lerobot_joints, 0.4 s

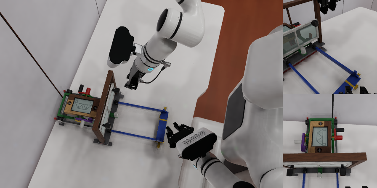R joints 83 82 35 100 68 -77 -91, 362 -62 188, 34 3 -94, 10 -100 0, 23. L joints -40 -100 25 -124 40 84 77, 194 18 96, 55 -53 -64, -69 -72 0, 20. Camera 227 260 949, 11 -36 -93, -96 -29 0
{"right_j1.pos": 82.9, "right_j2.pos": 82.4, "right_j3.pos": 34.6, "right_j4.pos": 100.4, "right_j5.pos": 67.6, "right_j6.pos": -77.3, "right_j7.pos": -91.4, "right_grip.pos": 37, "left_j1.pos": -40.1, "left_j2.pos": -100.4, "left_j3.pos": 24.6, "left_j4.pos": -123.8, "left_j5.pos": 40.1, "left_j6.pos": 84.3, "left_j7.pos": 77.0, "left_grip.pos": 33}

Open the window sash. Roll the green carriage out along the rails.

{"done": true}
